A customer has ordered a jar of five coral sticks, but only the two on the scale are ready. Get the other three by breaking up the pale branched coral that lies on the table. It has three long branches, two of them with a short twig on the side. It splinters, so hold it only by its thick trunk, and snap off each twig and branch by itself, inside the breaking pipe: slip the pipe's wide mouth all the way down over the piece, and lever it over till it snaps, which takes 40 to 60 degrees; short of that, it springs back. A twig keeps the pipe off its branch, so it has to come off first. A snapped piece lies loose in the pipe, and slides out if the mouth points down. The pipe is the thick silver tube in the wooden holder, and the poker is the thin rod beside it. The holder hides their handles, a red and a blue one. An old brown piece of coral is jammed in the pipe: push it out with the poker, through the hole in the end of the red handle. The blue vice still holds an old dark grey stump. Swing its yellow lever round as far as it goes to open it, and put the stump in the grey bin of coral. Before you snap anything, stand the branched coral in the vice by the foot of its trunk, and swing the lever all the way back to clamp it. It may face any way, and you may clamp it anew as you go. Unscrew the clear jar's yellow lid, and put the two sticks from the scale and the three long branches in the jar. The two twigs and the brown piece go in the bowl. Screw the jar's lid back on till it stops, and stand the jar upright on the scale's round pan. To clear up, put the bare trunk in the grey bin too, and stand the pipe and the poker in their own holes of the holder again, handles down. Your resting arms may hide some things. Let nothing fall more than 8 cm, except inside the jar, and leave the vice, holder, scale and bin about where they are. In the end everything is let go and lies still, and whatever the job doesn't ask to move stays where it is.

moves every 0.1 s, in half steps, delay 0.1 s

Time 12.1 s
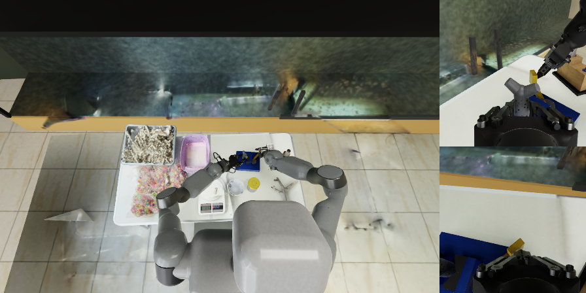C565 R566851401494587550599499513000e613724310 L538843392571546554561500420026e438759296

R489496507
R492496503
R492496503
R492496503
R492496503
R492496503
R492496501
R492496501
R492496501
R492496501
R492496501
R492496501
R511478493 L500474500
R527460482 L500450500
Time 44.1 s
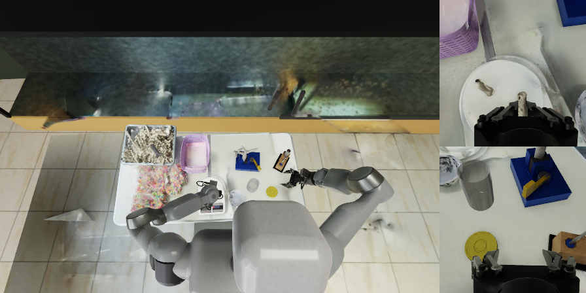C565 R594846353452584526536492593075e633697299 L489856337508594533598500478015e409756274

R554482500522520524489 L500500500500502500486e492476532
R546484501522522524486 L500472500
R544488505522524524490e534550436 L504448498
R538494509521524521487e526556440 L542420507510512495490
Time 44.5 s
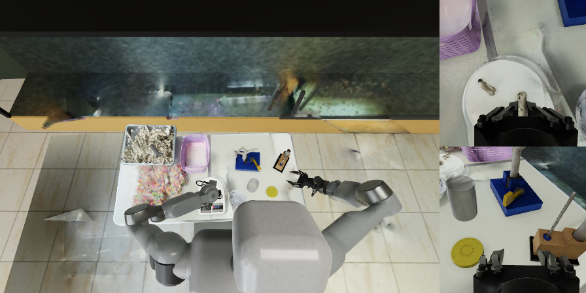C565 R602840355443567547551484585058e640703288 L488853337507594533598500478015e407753278

R539496513519526521491 L571408511519522491490e492476528
R529498518518526523490 L598414507521530489490e505480538
R527498522518528523494e517592393 L609424511523534489490
R528502530518532525500e501600400 L624438508519536487490
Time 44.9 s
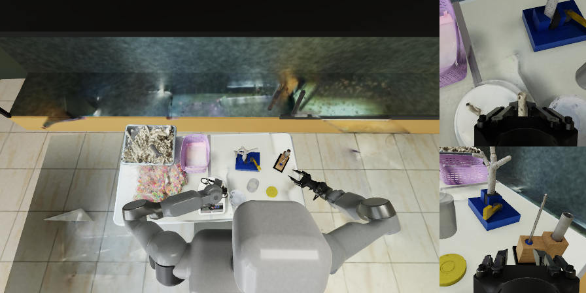C565 R606838361442550565566482573045e644717274 L502837340518589543593499463015e407749283

R528506536518534525500e484608409 L626448510517538487490
R521510546516534527500e465614425 L625464512515540491490e548488563
R509514551516534529500e450616445 L626478510513542493490e557482574
R500518554514532527500 L615502512510544497490
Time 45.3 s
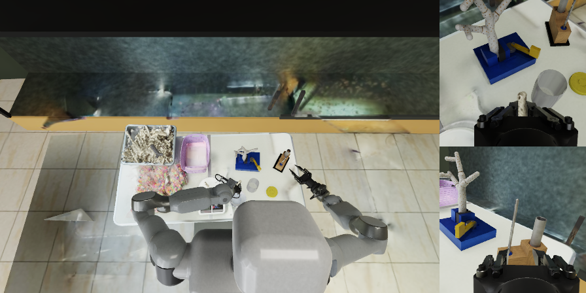C565 R610837371450532581582486556043e641736260 L528827342538581544579497439015e415749292

R490518557512528525500 L604526507508542501490
R486512559511522523500 L565546510506526502490
R486510553509518519500 L535554512502512502490e546490535
R489508539505514512500 L513554511e532488528
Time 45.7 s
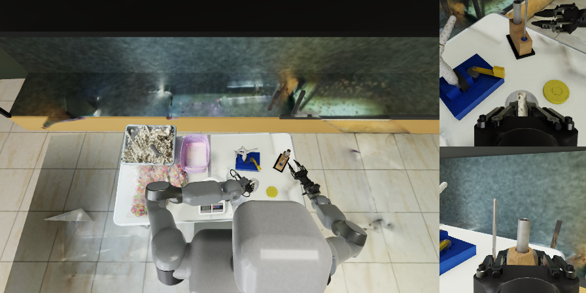C565 R609840382462518591592497539043e629753258 L547832343549579538562499421015e427747303

R492502532505510510500 L509542511
R495500518504504504500 L502526504
R499500508 L502510500
R500498504 L504502498
